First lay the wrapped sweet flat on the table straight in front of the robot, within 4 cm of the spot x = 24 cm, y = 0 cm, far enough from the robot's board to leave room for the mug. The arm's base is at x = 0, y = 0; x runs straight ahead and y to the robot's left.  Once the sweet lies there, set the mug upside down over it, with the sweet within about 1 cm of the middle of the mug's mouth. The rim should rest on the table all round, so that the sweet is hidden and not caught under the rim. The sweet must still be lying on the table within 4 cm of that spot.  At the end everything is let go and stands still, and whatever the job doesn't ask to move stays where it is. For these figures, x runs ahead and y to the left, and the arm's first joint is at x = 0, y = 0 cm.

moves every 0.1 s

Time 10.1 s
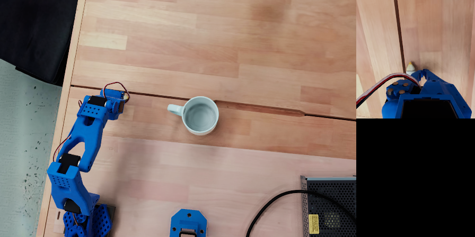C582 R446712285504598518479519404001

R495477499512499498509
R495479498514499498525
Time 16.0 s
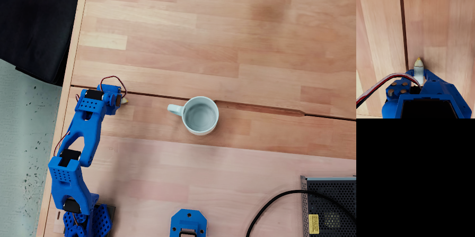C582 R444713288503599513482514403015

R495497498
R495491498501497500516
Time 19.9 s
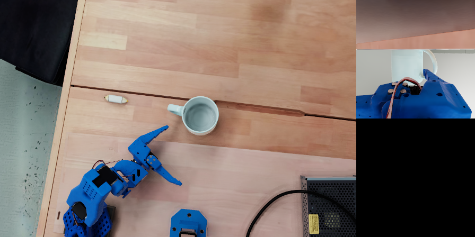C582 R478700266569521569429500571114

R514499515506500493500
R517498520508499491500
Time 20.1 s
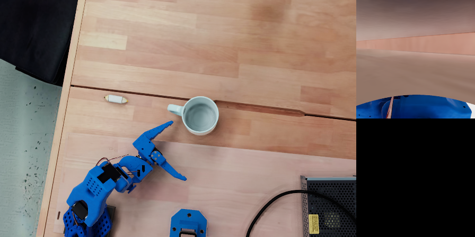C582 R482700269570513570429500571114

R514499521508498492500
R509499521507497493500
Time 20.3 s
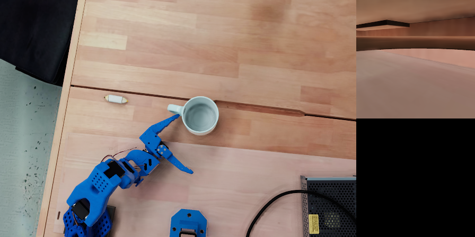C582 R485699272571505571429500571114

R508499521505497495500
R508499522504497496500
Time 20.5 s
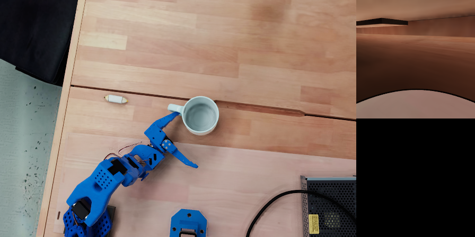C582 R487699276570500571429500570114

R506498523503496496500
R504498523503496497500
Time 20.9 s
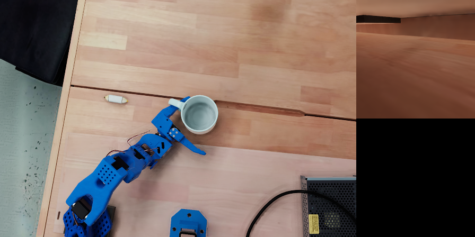C582 R490700283568496573427500568114

R491498522500493499500
R491497517500494499500
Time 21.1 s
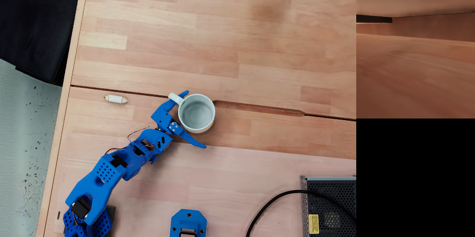C582 R490699286566496575425500566114

R493498511500496500500
R494498508500497500500
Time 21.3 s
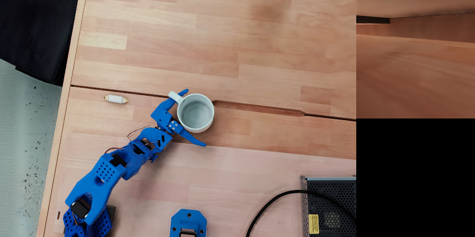C582 R489700286565496576424500565114

R495498507
R495498507
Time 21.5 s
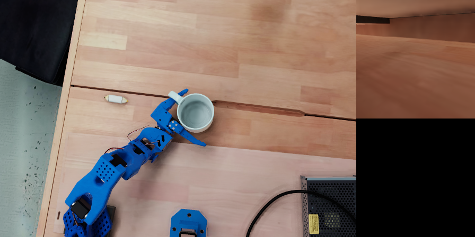C582 R489700286565496576424500565114

R495497507
R495498507
R495497507
R494498507
R495498506
R495498506
R495498507
R495498507
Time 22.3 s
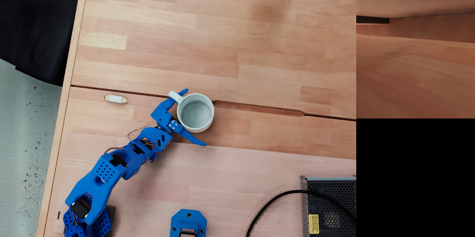C582 R489700286565496576424500565114

R495498506
R496497502500499499486
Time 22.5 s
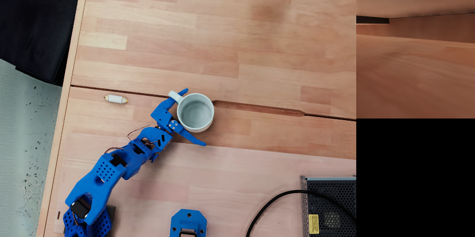C582 R489700286565496576424500565113

R498497497500500499486
R500496494501501499475
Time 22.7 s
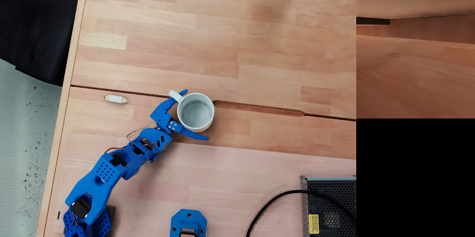C582 R489700286565497576424500565100

R502497492501502500483
R502497496500501499466
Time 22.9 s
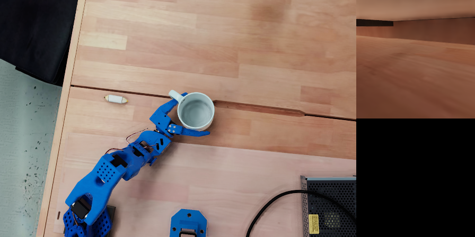C582 R489701284566498575425500566085

R501496501500500499474
R499495503501499499482
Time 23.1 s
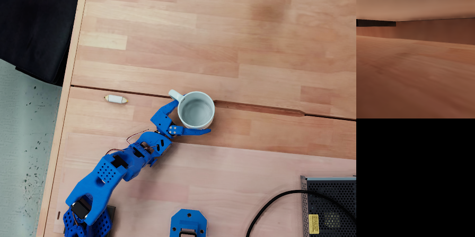C582 R489701283567498574426500567082

R499495503501499499482
R499495503501499499482
R499495503
R499494503
R498489503
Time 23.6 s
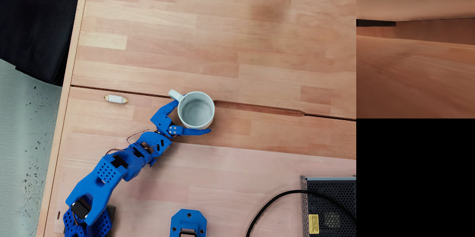C582 R489701283567498574426500567082

R498485502
R497474502500499497490
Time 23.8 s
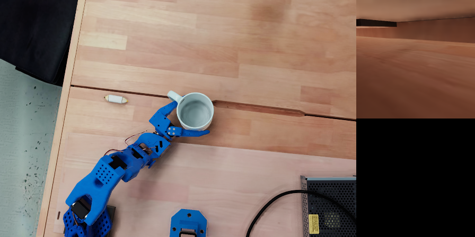C582 R488701282567502574426500567082

R497462502501499495490
R493460504496497487490
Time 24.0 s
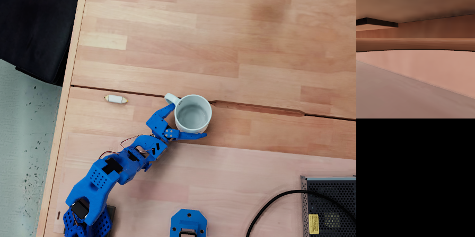C582 R487699281567508574425503567082

R491457507492496477490
R486463510486494470490
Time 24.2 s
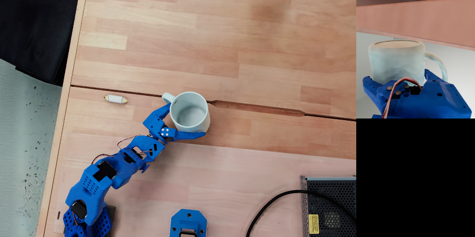C582 R486694281566508575426522563082

R481471512480492465490
R478475512479491463490
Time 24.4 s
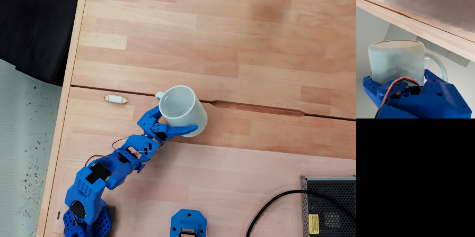C582 R482693282562510578430550550082

R479475512481491462490
R479475512482491462490
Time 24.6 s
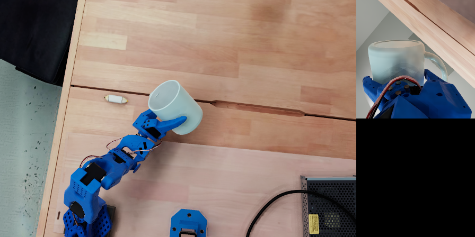C582 R478692283559511580441574533082

R478475511482490462490
R478476511482490461490
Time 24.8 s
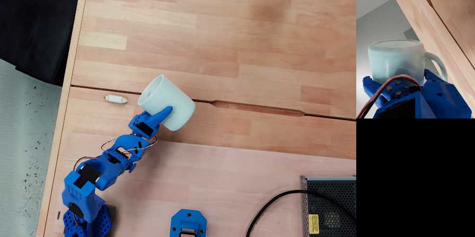C582 R474690284555513583460591513082

R479477511484490461490
R479480511485489461490
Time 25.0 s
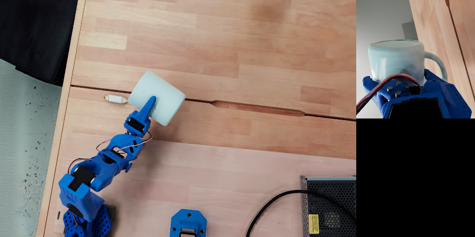C582 R470689285551514585484598494082

R479483511485489461490
R478486511486488461490
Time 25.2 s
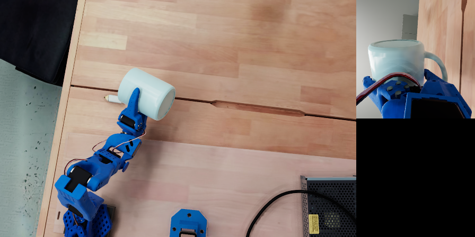C582 R467690287547516587510597476082

R478487511488488461490
R478489510489488460490
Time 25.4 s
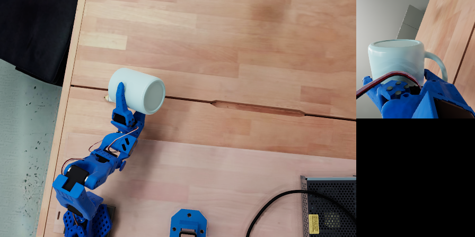C582 R463691288543518589537586465082

R478489511490487460490
R478490511490487460490
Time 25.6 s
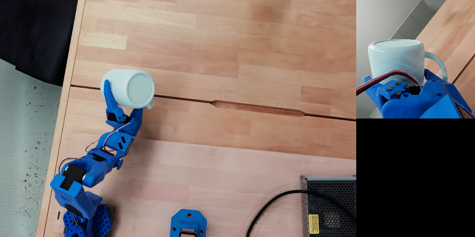C582 R459691289539517591563567460082

R478493510490487460490
R479494509491487462490
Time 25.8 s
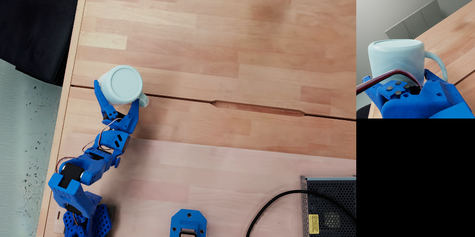C582 R455692290534519592582542461082

R479495509492487463490
R484498509496489470490
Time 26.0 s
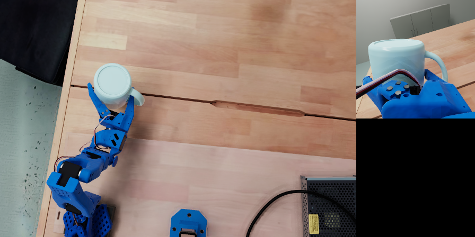C582 R452694291530521593592518466082

R488502508498491476490
R493502508503495485490
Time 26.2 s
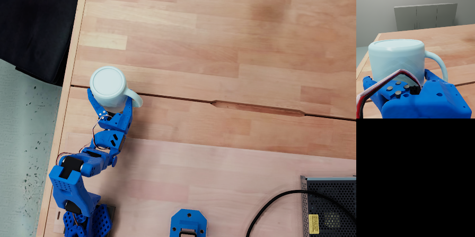C582 R450698290528524593595504470082

R496499509508497492490
R497502505507498495490
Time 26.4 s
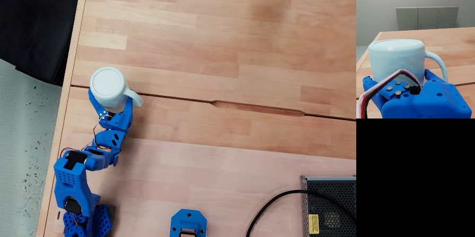C582 R450701290528523593596501471082

R497503502507498497490
R496501501508498497490
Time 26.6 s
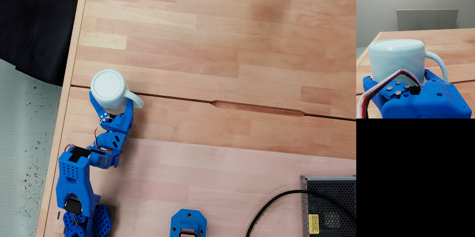C582 R450703290528519594596501471082

R495505499506498498490
R495506498503498499490
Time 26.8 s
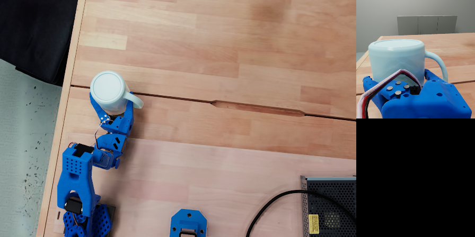C582 R450703290528514595596501471082

R496504499
R496503500
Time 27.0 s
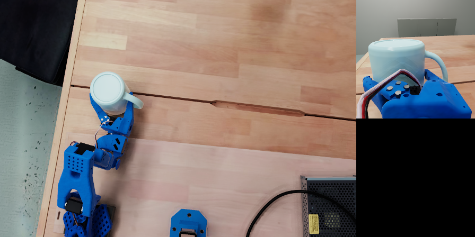C582 R450703289528512595596501471082

R496502501
R496501501
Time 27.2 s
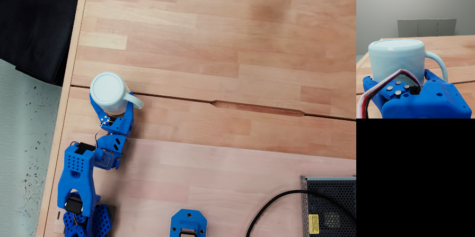C582 R450703290528511595596501472082

R496501501
R496501501
R496501501
R496501501
R497501501
R497501501
R498501501
R498500501
R497501501
R497501501
R497501501
R497501501
R497501501
R497501501
R497501501
hold
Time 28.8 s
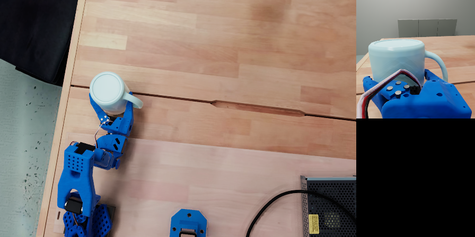C582 R450703290528511595596501472082

hold
hold
hold
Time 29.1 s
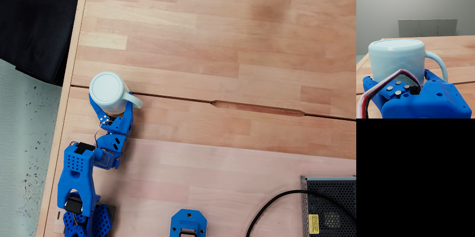C582 R449703290528511595596501472082

R500500499499500500514
R500501499498500500507
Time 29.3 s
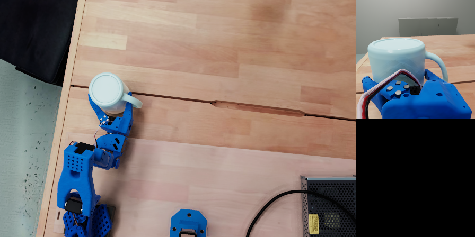C582 R449704290527513595596500473086

R501500495497501501520
R504499490496502501514
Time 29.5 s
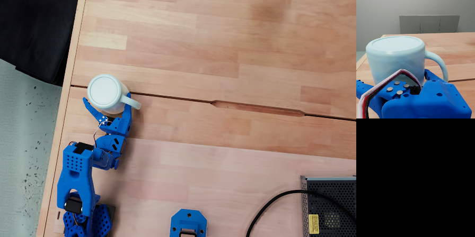C582 R448705289526517595596500473096

R503499482491503502514
R502496478490503503506
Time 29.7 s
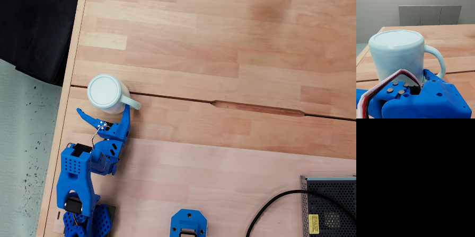C582 R447706284526526593596500473104

R501490475486503504500
R500486473482503505500
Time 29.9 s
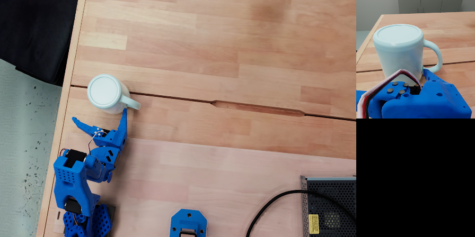C582 R446705279524540588596500473105

R501483480488503503500
R502483486492503502500
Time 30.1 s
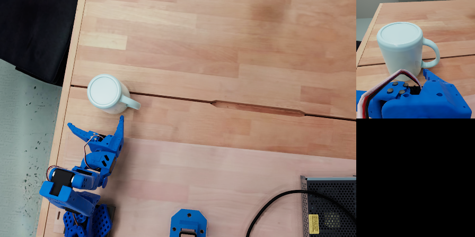C582 R444703275523550583596500473105

R504487494498503501500
R505490500503503499500
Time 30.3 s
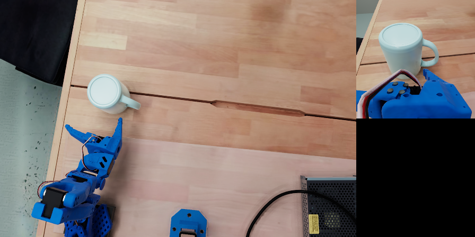C582 R444701274523552582596500473105

R506495500503503499500
R505497500502503499500
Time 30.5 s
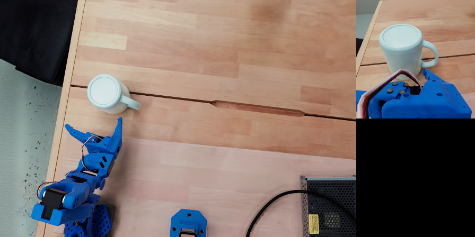C582 R444701274523552583596500473105

R505497500502503500500
R505497499502503500500
R505496500502503499500
R505497500502503499500
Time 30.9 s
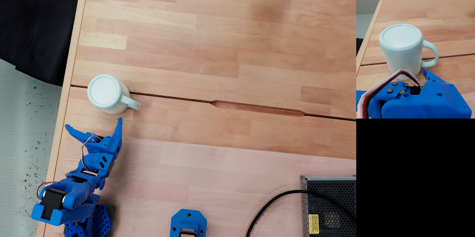C582 R444701274523552582596500473105

R505497499502503500500
R505497500502503499500
